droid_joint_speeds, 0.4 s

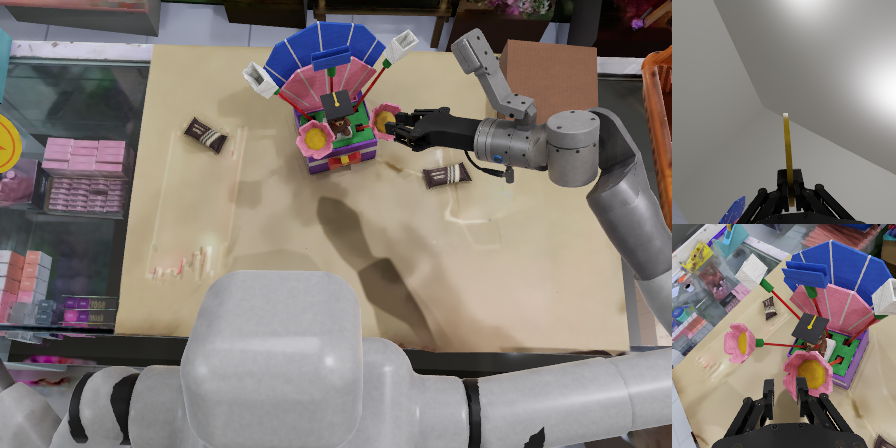R joints 88 79 -71 -118 115 52 8, 404 -121 275, 39 77 -50, 72 -59 -36, 21. L joints 25 30 -55 -98 -107 52 -51, 318 468 302, 68 -41 61, -72 -17 68, 5. Camera 2 -45 1040, 31 1 -95, 2 -100 -1

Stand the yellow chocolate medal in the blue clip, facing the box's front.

[0.00, 0.00, 0.00, 0.00, 0.00, 0.00, 0.00, 0.70, -0.84, 0.01, 0.85, 0.06, 0.66, -0.14, 0.06, 1.00]
